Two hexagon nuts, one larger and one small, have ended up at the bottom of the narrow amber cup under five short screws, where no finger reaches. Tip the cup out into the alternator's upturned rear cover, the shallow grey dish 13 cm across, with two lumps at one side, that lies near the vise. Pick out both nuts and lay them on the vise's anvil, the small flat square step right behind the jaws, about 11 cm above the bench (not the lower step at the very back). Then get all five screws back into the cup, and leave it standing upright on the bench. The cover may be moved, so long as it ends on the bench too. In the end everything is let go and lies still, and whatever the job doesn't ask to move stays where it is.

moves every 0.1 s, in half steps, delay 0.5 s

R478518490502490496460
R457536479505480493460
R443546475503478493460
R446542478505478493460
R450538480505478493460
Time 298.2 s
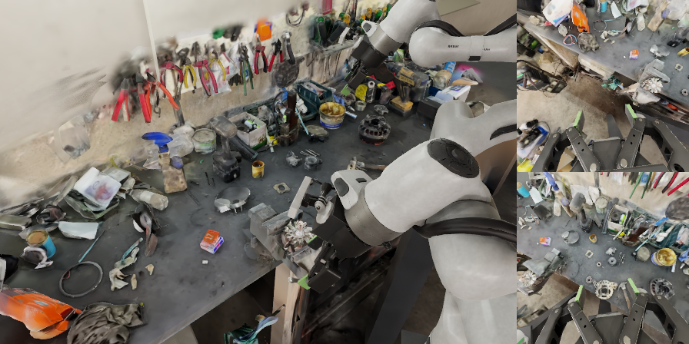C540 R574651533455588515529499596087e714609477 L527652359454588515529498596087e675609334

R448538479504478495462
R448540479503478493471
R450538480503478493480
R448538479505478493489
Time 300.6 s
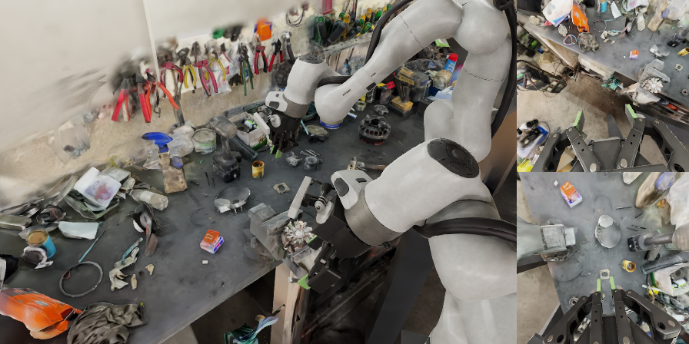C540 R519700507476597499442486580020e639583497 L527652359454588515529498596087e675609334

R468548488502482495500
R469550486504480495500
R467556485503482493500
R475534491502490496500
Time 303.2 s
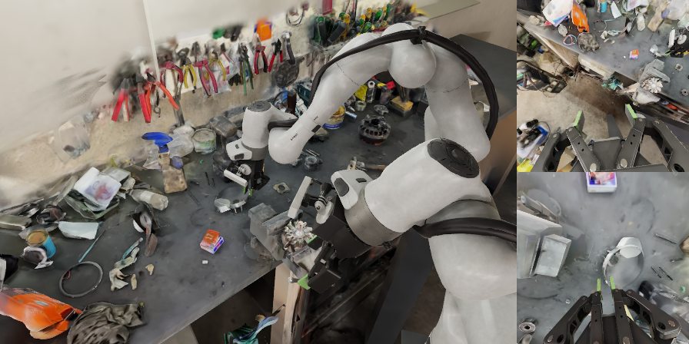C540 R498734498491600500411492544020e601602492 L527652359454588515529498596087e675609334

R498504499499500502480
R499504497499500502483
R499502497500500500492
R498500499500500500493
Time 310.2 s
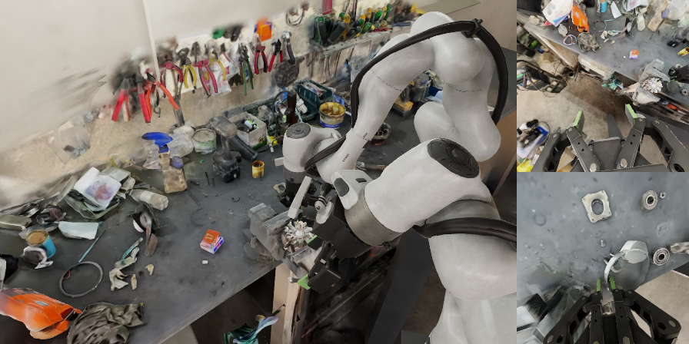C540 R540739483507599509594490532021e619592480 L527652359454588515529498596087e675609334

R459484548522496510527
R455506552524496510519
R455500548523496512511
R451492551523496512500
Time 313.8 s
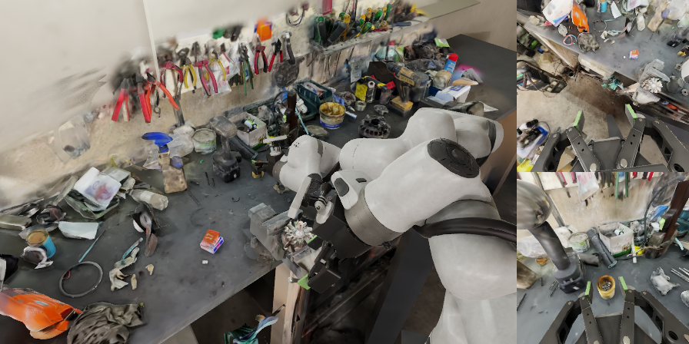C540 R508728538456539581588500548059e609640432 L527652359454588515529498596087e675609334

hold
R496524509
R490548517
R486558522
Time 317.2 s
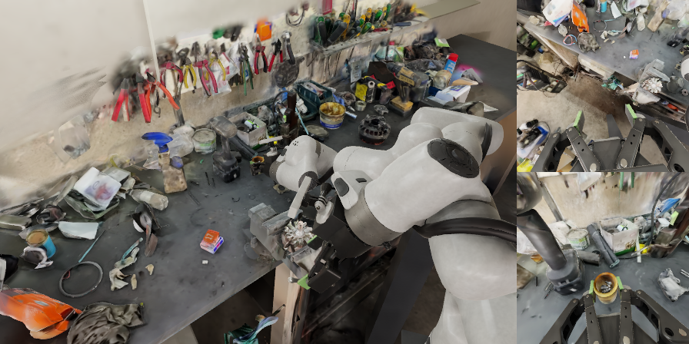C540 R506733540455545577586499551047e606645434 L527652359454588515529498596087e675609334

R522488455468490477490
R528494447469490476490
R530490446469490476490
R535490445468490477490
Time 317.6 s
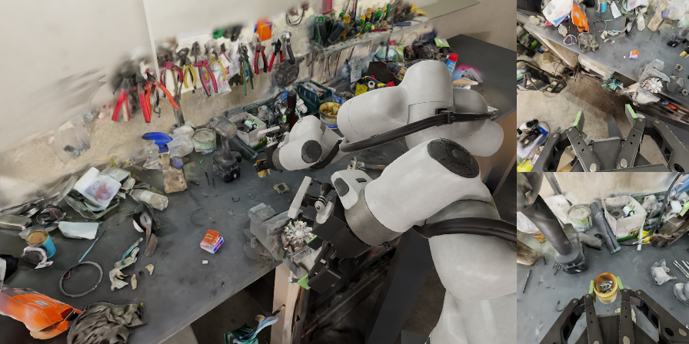C540 R509729531460569561582497558047e607614453 L527652359454588515529498596087e675609334

R537492442468488477490
R540496443469486480490
R542492444470486483490
R548494447472484490490
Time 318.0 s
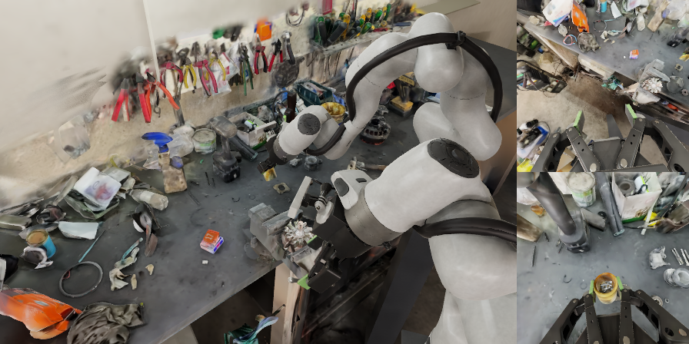C540 R514727521469586541576497564047e614594481 L527652359454588515529498596087e675609334

R550496446475482493490
R530498467484490497490
R529498469487492499490
R538500462486490496490
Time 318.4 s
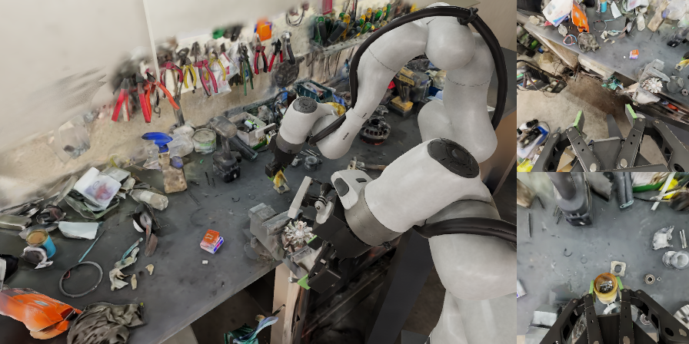C540 R523726510481596519570500571047e622589491 L527652359454588515529498596087e675609334

R556500448482488496490
R531494470489492500490
R526500470489494500490
R536508459488490497490
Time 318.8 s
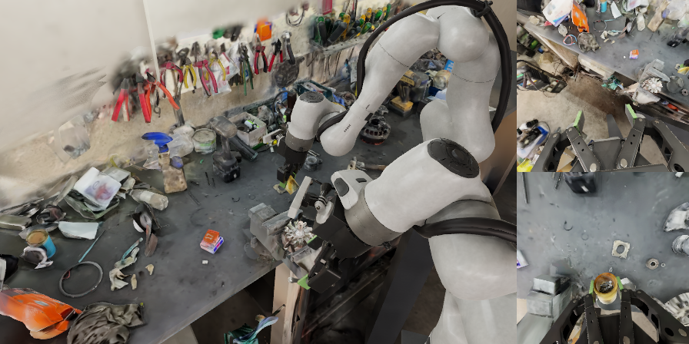C540 R532726501486599502563508577047e629586494 L527652359454588515529498596087e675609334

R548512447484490497490
R531504464489494500490
R520508474491494500490
R515512476494494499490
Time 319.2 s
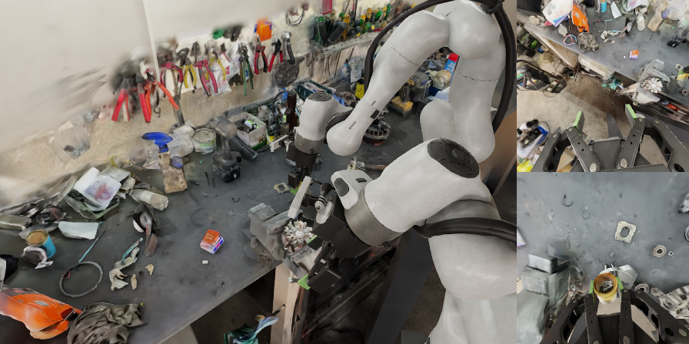C540 R540726493488599492558513580047e634584494 L527652359454588515529498596087e675609334

R515516476492494499490
R510512483494496499490
R506508485
R504504486497498501490
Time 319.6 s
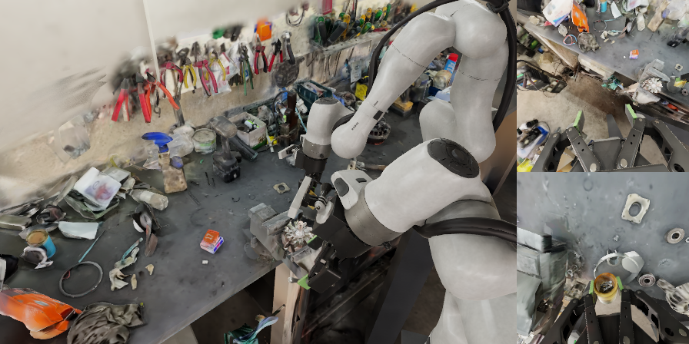C540 R548729485491598483554519582047e636584494 L527652359454588515529498596087e675609334

R503504488
R503506493497498501490
R504506491497498501490
R503506488496498500490
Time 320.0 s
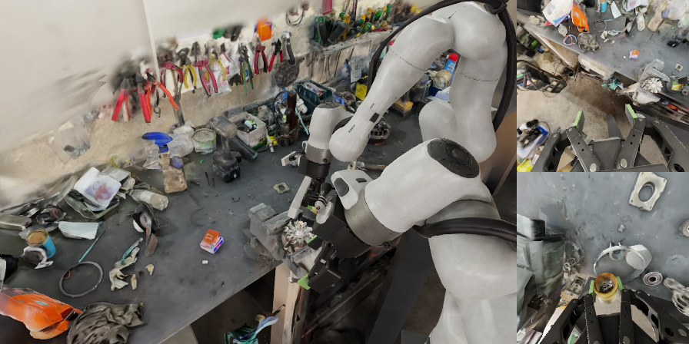C540 R552732481494597478551522583047e634584492 L527652359454588515529498596087e675609334

R501502494
R496498498
R496496500
R496496500
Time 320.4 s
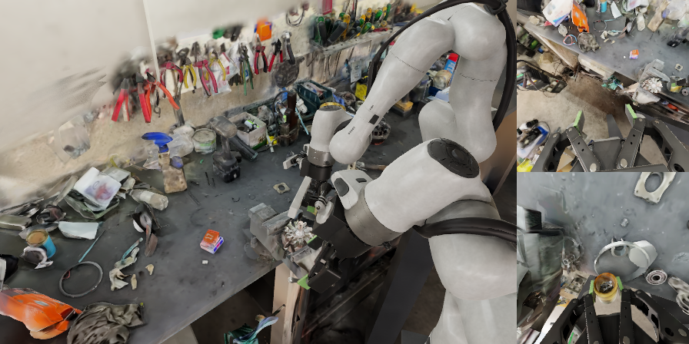C540 R553734478494597476550523583047e634585492 L527652359454588515529498596087e675609334

R496496500
R496496500
R497496501
hold
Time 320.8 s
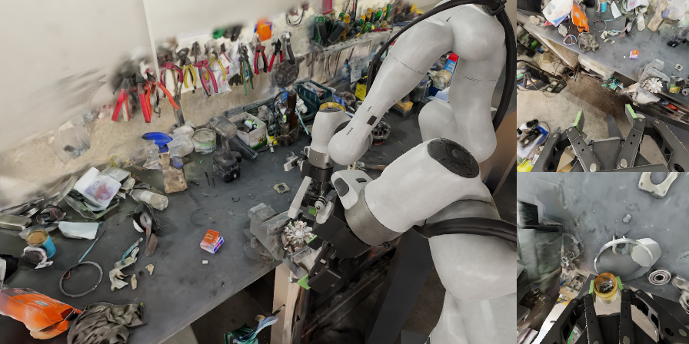C540 R554735477494597475549525583047e633585491 L527652359454588515529498596087e675609334

hold
hold
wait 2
R500516500491500485490
R497532501482500472490
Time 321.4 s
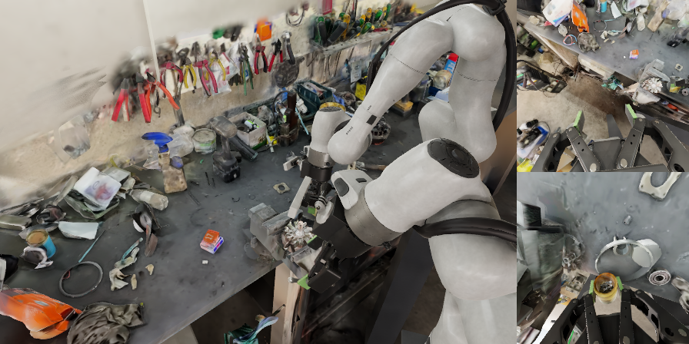C540 R554734477494597475549525583047e633585491 L527652359454588515529498596087e675609334

R486528507478500466490
R485512504478500471490
R493498497478498471490
R493498501478498471490
R494502504484500478490
R497502503488500484490
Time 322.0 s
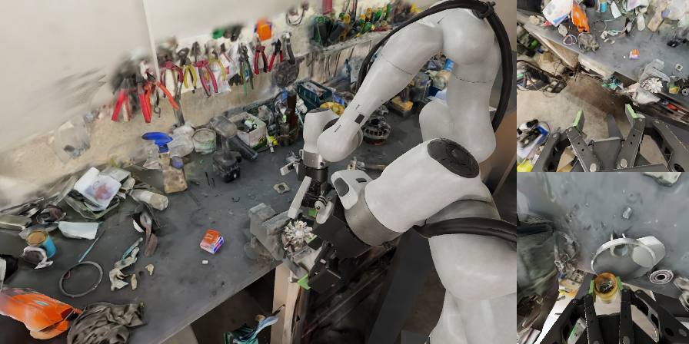C540 R555737477504595469552525582047e628586491 L527652359454588515529498596087e675609334

R507498499491500490490
R508502501493500490490
R511506505494500493490
R512506503494498493490
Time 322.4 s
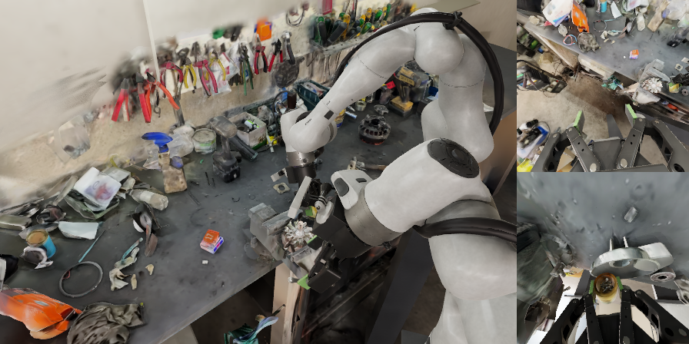C540 R553739478526584453558525577047e614593491 L527652359454588515529498596087e675609334

R511504505494498493490
R514504504494500493490
R514506504494500493490
R514506504494500493490
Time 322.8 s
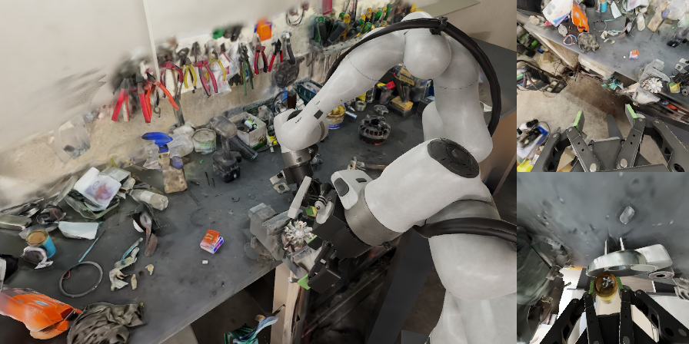C540 R555739479533579448561524576047e610596492 L527652359454588515529498596087e675609334

R512506503492500492490
R512506503492500492490
R511506505494500493490
R509504504494498493490
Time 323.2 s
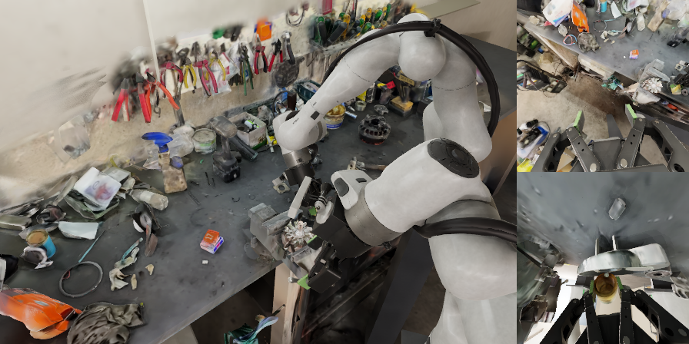C540 R559739480537575445562524575047e607597493 L527652359454588515529498596087e675609334

R508502501492498492490
R505504502491500490490
R501506503494500493490
R497504501
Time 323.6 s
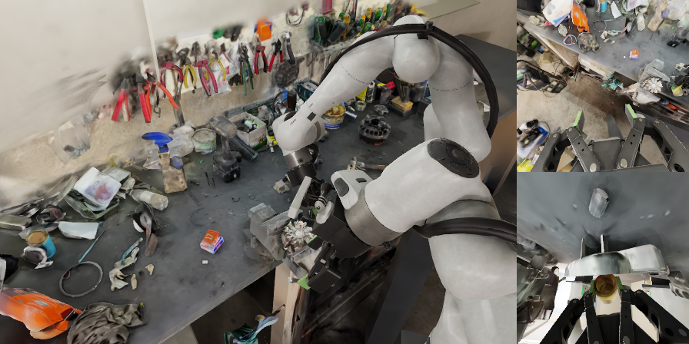C540 R562740481541570442564523573047e605599495 L527652359454588515529498596087e675609334

R495496498506500511490
R497490497513500521490
R502482496519500530490
R503478497523500532490
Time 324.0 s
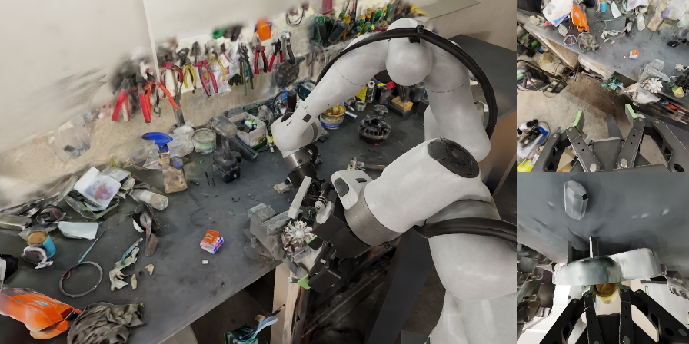C540 R564740481546565439565523573047e602601496 L527652359454588515529498596087e675609334

R502476501525500533490
R503472499523500532490
R503484499513500519490
R504498500505500504490
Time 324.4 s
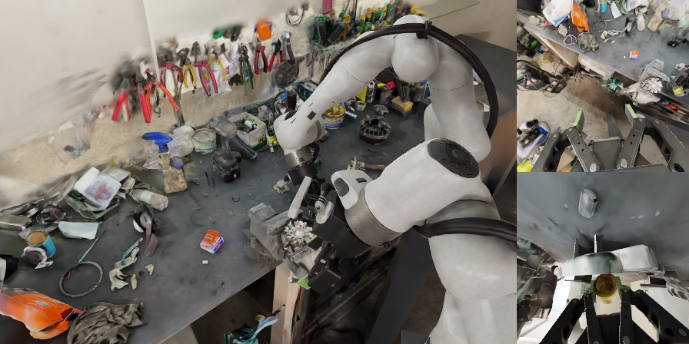C540 R563740482542570442563524574047e605599495 L527652359454588515529498596087e675609334

R497508503
R493504501
hold
hold
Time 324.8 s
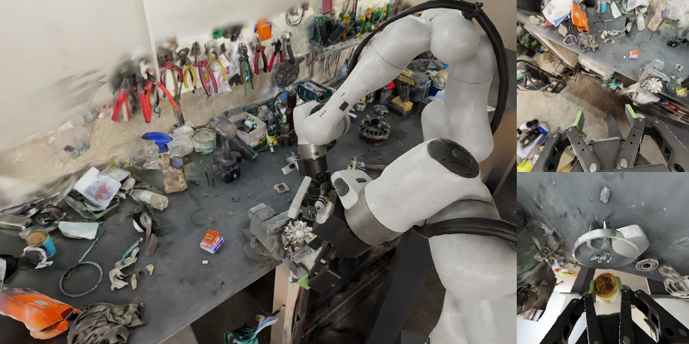C540 R563734482523586455557526578047e625587494 L527652359454588515529498596087e675609334

hold
hold
R490494509498492514490
R480490520496482529490
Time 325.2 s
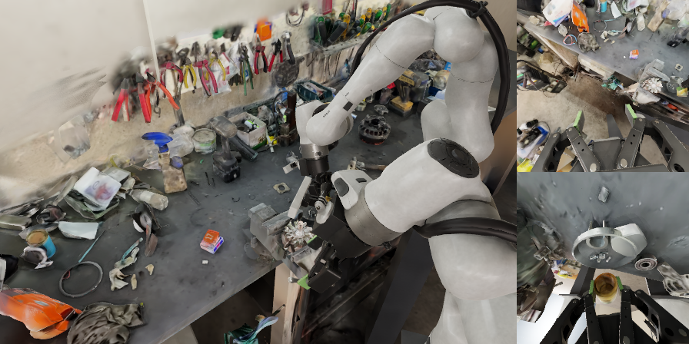C540 R563734482522588457557525579047e627587495 L527652359454588515529498596087e675609334

R479486528495480535490
R483488528494480533490
R480490526494480533490
R480490526496480533490
R482490527496480533490
R481488524494480533490
R477488527494480533490
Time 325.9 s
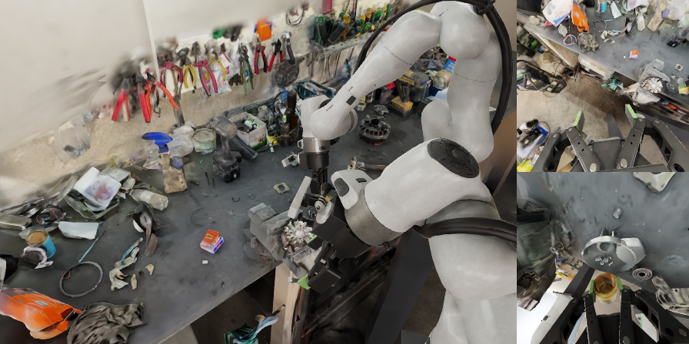C540 R559731486510589456539537584047e631585496 L527652359454588515529498596087e675609334

R475486533495480535490
R476486531495480535490
R477486532494480533490
R479490528494480533490
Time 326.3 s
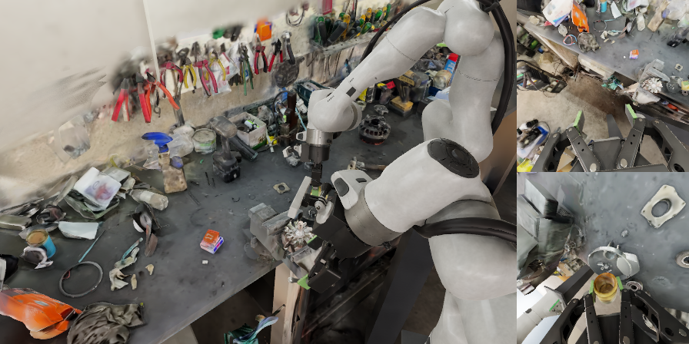C540 R555729492496589454515546587047e635584498 L527652359454588515529498596087e675609334

R479492528494480533490
R482496525494480533490
R482496525494480533490
R486498522496480533490
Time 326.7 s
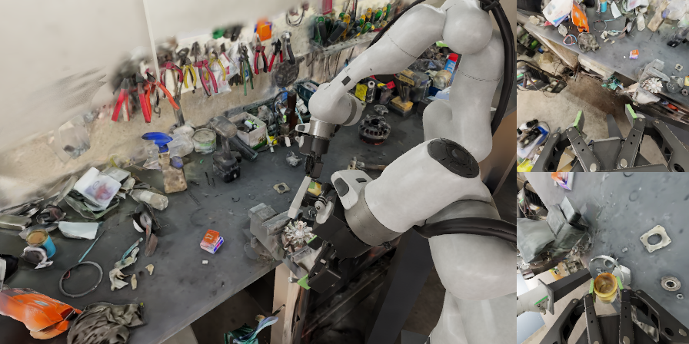C540 R550726498482584449489550586047e636584500 L527652359454588515529498596087e675609334

R491502520496480533490
R492502518494480533490
R494504519494480533490
R495508522494480533490
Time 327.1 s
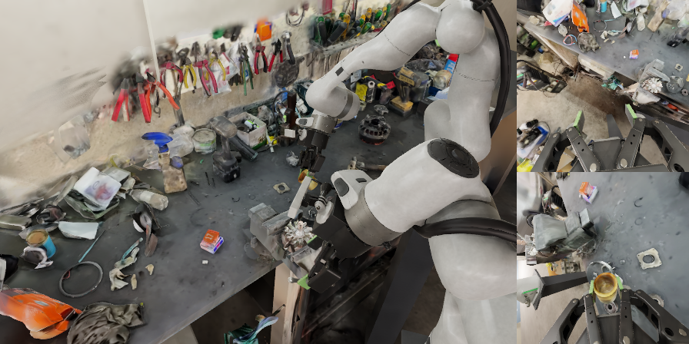C540 R547724503472577443467548581046e634585502 L527652359454588515529498596087e675609334

R497512521496480533490
R498518523496480533490
R498522523494480533490
R497526521494478533490
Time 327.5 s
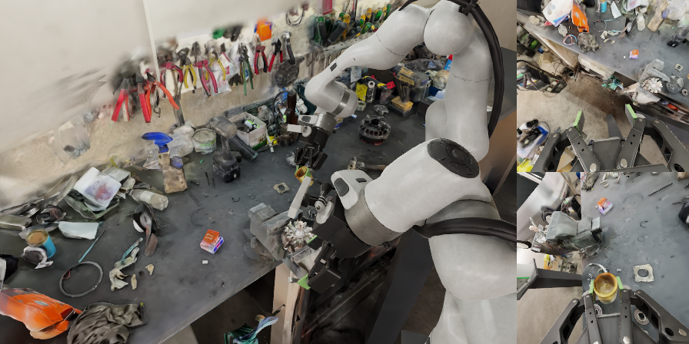C540 R545723507463566435441538572046e628587504 L527652359454588515529498596087e675609334

R496530520494478533490e443548545
R495536515497482527490e451548546
R498536514497486523490
R500528509497488516490
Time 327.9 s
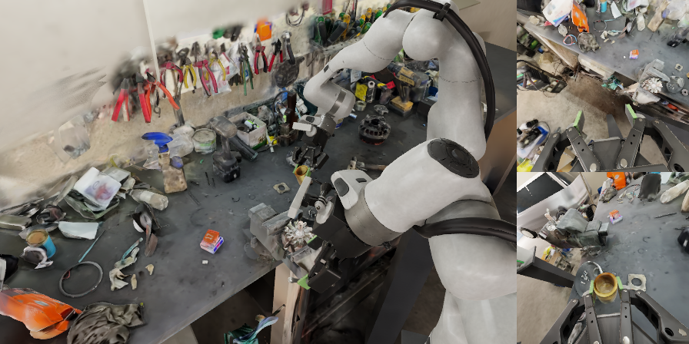C540 R545725511459554427423523560047e618592508 L527652359454588515529498596087e675609334

R499522506497492512490
R499518506499496506490
R501516503
R498516499
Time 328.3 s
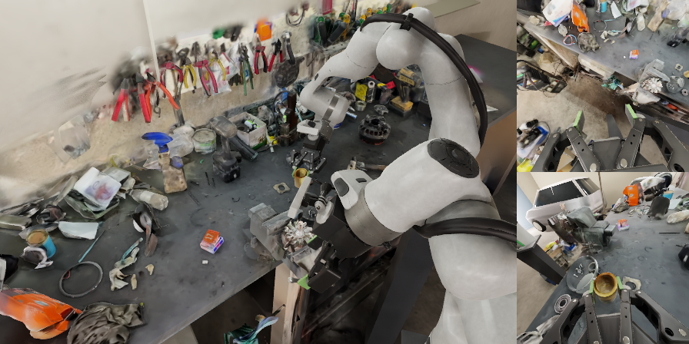C540 R544731514459544420413507548047e608600515 L527652359454588515529498596087e675609334

R498518499e499508517
R497514501e504504517
R501510503
R501510503
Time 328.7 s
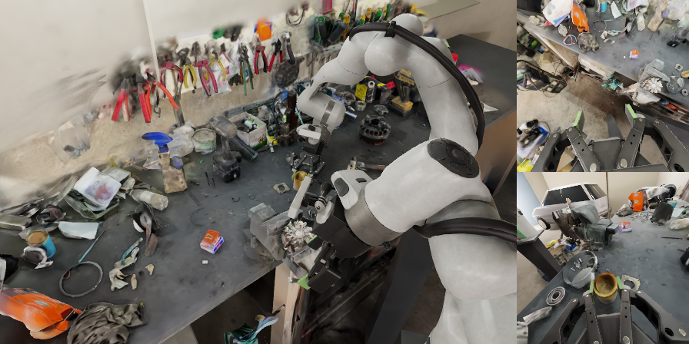C540 R544736516460539417410500543047e602606519 L527652359454588515529498596087e675609334

R500510500
R500508500
R500504500
R500504500
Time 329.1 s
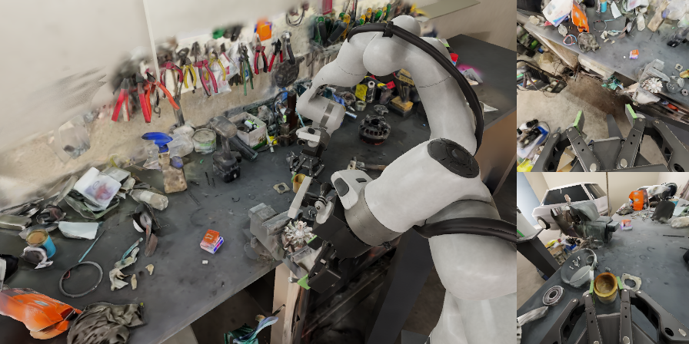C540 R544739516460539417410500543047e602608522 L527652359454588515529498596087e675609334

R500504500
R500504500
R500504500
R500504500
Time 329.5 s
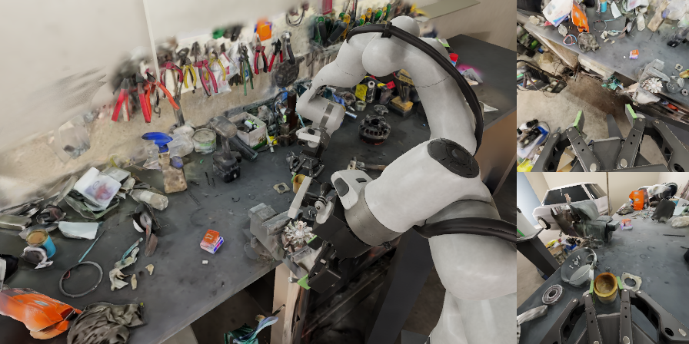C540 R544739516461539417409500543047e601609522 L527652359454588515529498596087e675609334

R500504500
R500504500
R500504500
R500504500
R500504500
R500504500500500500514
R500504500500500500514
R501504503500500500514
R499496502500500500508
R504464515514502493500
R513440525530502487500
R515438515537502486460e596406446
R513460501535502485460e586430455
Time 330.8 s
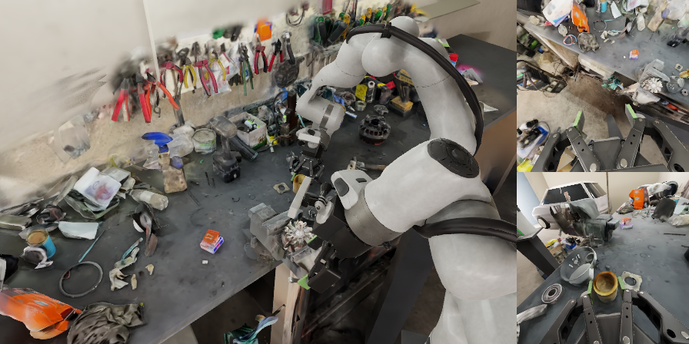C540 R545740516461539417410500543057e602608522 L527652359454588515529498596087e675609334

R513490495534500482463
R507484490535500485472
R505478483535502485481
R512482479535502485490
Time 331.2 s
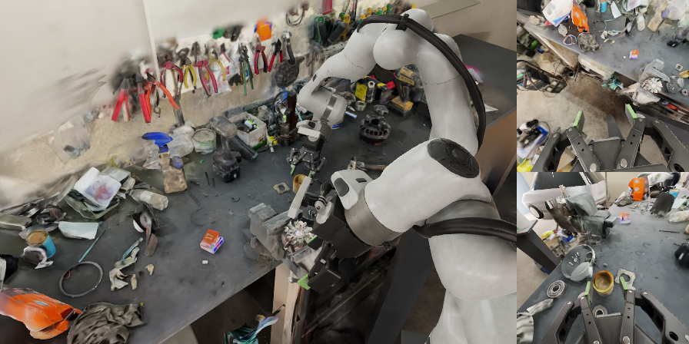C540 R545733520462553424410498544059e609600517 L527652359454588515529498596087e675609334

R509488474535502485500
R505490469535502485500
R508496466536502483500
R509496469536502483500
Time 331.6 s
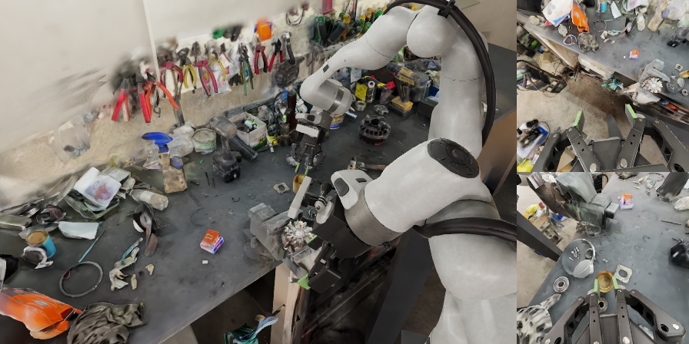C540 R546730520468572438410497544031e622590509 L527652359454588515529498596087e675609334

R511500470537502486500
R513502471537502486500
R516506470537504486500
R516506470535504485500
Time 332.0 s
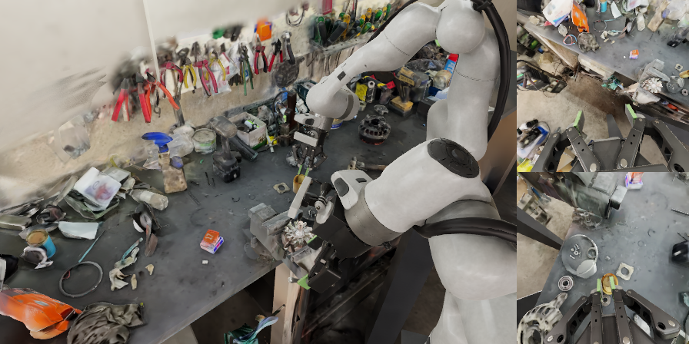C540 R547727514475588460410494544020e634585502 L527652359454588515529498596087e675609334

R517510472533492495500
R518512473530480502500
R523520467522476510500
R523520467520478509500
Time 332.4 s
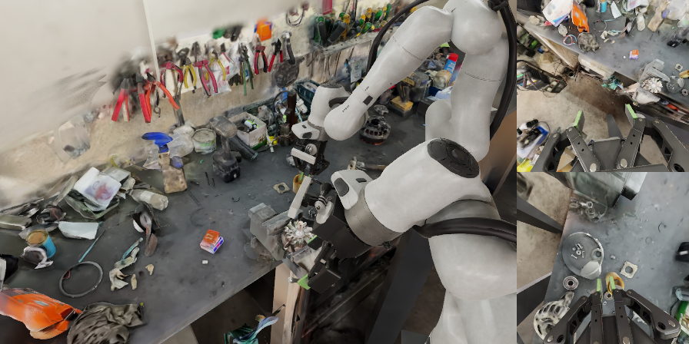C540 R548727508484598485410492543020e639583498 L527652359454588515529498596087e675609334

R517516477514484508500
R511514485511490505500
R510512487507490503500
R512512483507492503500
